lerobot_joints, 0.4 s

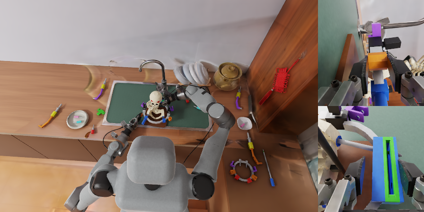R joints -141 -69 73 56 93 8 -54, 631 24 63, 7 79 -62, 100 -8 0, 43. L joints 77 -55 -17 -113 -118 4 4, 513 137 62, 88 -48 0, 0 0 100, 24. Camera -163 -35 1227, 55 3 -84, 6 -100 0
{"right_j1.pos": -141.3, "right_j2.pos": -68.7, "right_j3.pos": 72.7, "right_j4.pos": 55.6, "right_j5.pos": 93.4, "right_j6.pos": 8.3, "right_j7.pos": -53.8, "right_grip.pos": 43, "left_j1.pos": 76.9, "left_j2.pos": -55.0, "left_j3.pos": -17.1, "left_j4.pos": -113.0, "left_j5.pos": -118.3, "left_j6.pos": 4.0, "left_j7.pos": 3.7, "left_grip.pos": 24}

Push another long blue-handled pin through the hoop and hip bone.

{"right_j1.pos": -136.7, "right_j2.pos": -64.1, "right_j3.pos": 71.8, "right_j4.pos": 59.4, "right_j5.pos": 92.9, "right_j6.pos": 7.4, "right_j7.pos": -55.8, "right_grip.pos": 32, "left_j1.pos": 76.9, "left_j2.pos": -55.0, "left_j3.pos": -17.1, "left_j4.pos": -113.0, "left_j5.pos": -118.3, "left_j6.pos": 4.0, "left_j7.pos": 3.7, "left_grip.pos": 13}
